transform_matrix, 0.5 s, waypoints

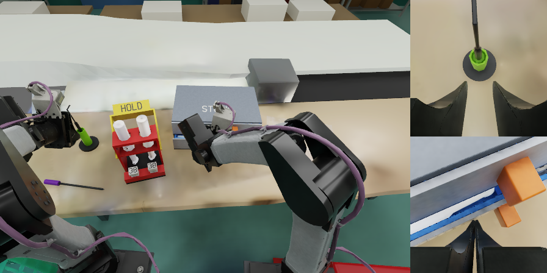R 374 -43 45, 78 -33 -53, -36 -93 5, 0. L 327 427 108, 83 3 -56, 3 -100 -1, 31. Camera -69 -6 628, 64 3 -77, 7 -100 2
right matrix: 0.510 -0.357 0.783 0.374 -0.152 -0.933 -0.327 -0.043 0.847 0.048 -0.530 0.045; gripper: 0.000
left matrix: 0.558 0.031 0.829 0.327 0.010 -0.999 0.030 0.427 0.829 -0.008 -0.558 0.108; gripper: 0.031

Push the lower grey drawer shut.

right matrix: 0.494 -0.357 0.792 0.397 -0.185 -0.934 -0.305 -0.037 0.849 0.004 -0.528 0.054
left matrix: 0.557 0.030 0.830 0.327 0.009 -1.000 0.030 0.427 0.830 -0.009 -0.557 0.108; gripper: 0.032
